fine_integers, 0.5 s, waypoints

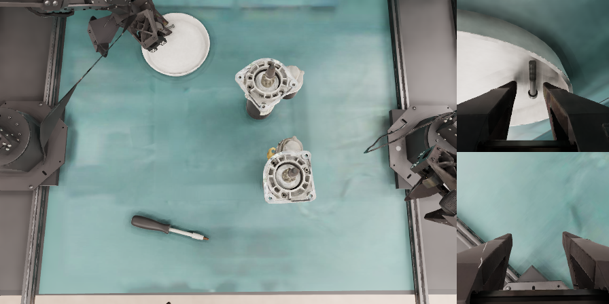R -139 -327 200, -29 30 -91, 71 70 1, 39. L 299 159 17, 21 -45 -87, 91 41 0, 20. Camera -164 13 799, 19 -2 -98, 1 -100 2
-13890,-32718,20044,-10521,-25297,-2363,3891,29923,15921,1666,14556,22452,-3845,2027

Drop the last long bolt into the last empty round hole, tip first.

-13892,-32716,20052,-10496,-25298,-2372,4016,29944,16000,1612,14519,22478,-3797,0
